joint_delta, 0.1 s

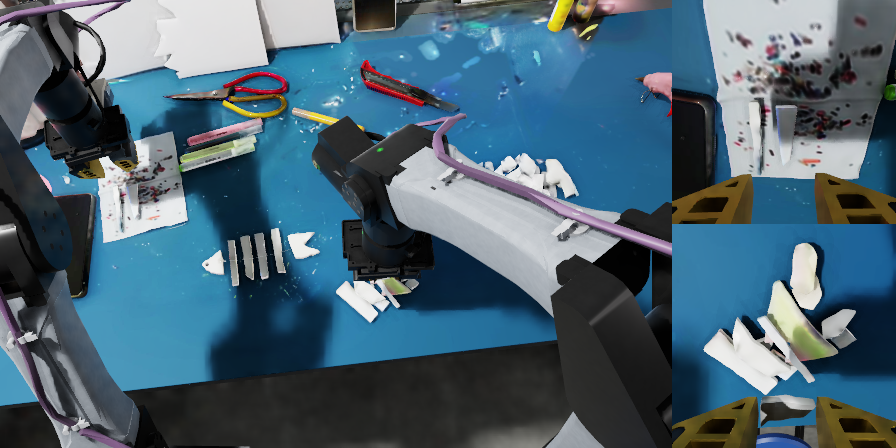R joints 38 102 71 -59 0 35, 248 -40 73, -1 -1 -100, 4 -100 1, 24. L joints 15 124 104 -71 0 -3, 400 341 82, -1 0 -100, 31 -95 -1, 27. Camera 0 -5 719, 44 4 -90, 2 -100 -3

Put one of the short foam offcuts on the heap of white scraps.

R500492503494500500496 L500500500500500500501
